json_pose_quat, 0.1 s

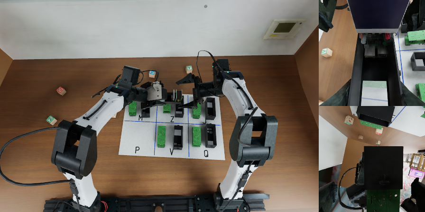R 404 -99 196, 9 92 -39, -97 -1 -25, 94. L 405 -30 156, 17 -80 -57, -96 -2 -26, 41. Camera -6 -3 899, 45 -2 -89, -3 -100 0
{"right": {"position": [0.404, -0.099, 0.196], "rotation": [0.457, -0.638, 0.535, 0.312], "gripper": 0.094}, "left": {"position": [0.405, -0.030, 0.156], "rotation": [0.229, 0.589, -0.662, 0.403], "gripper": 0.041}}

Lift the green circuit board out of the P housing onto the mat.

{"right": {"position": [0.394, -0.096, 0.208], "rotation": [0.473, -0.630, 0.520, 0.330]}, "left": {"position": [0.404, -0.031, 0.155], "rotation": [0.232, 0.586, -0.663, 0.403], "gripper": 0.026}}
